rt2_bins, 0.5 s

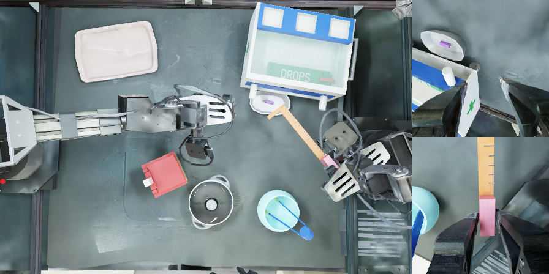R -26 -315 144, 13 12 -98, 61 -79 -2, 18. L 135 -65 91, 26 -51 -82, 14 86 -49, 40. Camera 1 -1 861, 6 -3 -100, 0 -100 3

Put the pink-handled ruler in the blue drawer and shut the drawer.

0 158 107 133 128 129 194 255 136 95 131 128 128 128 78
